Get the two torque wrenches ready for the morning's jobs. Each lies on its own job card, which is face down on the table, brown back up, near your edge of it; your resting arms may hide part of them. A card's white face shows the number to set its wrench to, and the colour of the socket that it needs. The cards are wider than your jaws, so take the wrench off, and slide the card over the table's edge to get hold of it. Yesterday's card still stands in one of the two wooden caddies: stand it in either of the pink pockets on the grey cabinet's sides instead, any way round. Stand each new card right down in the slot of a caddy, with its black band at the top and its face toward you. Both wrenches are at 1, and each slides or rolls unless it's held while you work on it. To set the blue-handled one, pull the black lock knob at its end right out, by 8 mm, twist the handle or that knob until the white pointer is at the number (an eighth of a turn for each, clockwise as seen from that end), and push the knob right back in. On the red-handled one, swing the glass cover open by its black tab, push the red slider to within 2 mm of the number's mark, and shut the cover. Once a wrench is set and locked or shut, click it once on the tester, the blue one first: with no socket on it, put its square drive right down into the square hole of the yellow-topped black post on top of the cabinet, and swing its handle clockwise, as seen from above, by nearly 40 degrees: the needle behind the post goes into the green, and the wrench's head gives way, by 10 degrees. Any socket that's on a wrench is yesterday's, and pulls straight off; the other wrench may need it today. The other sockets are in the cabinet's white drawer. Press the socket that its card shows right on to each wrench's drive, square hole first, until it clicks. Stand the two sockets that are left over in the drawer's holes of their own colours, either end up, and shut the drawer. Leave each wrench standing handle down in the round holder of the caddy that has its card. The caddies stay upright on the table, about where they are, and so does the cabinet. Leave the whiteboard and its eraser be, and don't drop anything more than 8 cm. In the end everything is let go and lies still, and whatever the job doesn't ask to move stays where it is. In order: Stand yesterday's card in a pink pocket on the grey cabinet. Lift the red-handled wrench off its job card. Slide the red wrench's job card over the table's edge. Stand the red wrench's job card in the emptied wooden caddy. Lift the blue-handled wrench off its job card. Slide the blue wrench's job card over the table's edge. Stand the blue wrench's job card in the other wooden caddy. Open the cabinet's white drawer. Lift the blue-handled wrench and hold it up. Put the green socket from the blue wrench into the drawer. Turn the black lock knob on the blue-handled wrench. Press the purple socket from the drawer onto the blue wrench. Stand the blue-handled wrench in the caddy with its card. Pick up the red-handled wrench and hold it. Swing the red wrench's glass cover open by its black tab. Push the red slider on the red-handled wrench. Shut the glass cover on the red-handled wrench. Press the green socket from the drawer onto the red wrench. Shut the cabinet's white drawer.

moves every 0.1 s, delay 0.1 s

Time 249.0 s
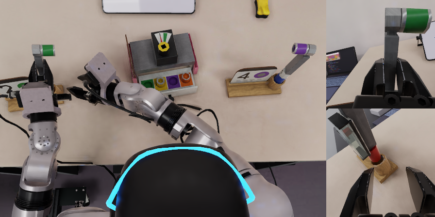C574 R448648309408524532539539583038e522629268 L437625310484492598594528518014e436637224

L501502500
hold
hold
hold
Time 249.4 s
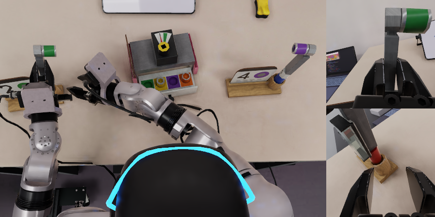C574 R448648309408524532539539583038e522629268 L437626310484492598594528517014e437637224

hold
L501501500
L502502500
L502502499
L502502499
L501502499
L500503500500500498490
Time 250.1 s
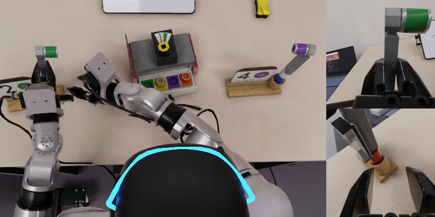C574 R448648309408524532539539583038e522629268 L438626310484492598594528517014e437637224

L496503499501500496490
L493502499501500494490
L492500499501500493490
L491498499501500493490
